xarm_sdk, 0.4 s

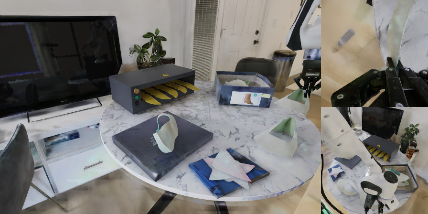R 293 -411 108, -13 2 -99, 90 43 -11, 7. Camera 144 627 445, 69 -56 -45, -64 -77 -2
arm.set_servo_cartesian([293.3, -410.6, 108.4, -173.8, -4.0, 115.2])
arm.set_gripper_position(63)

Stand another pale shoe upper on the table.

arm.set_servo_cartesian([307.4, -428.3, 79.7, -174.1, -2.5, 116.7])
arm.set_gripper_position(0)
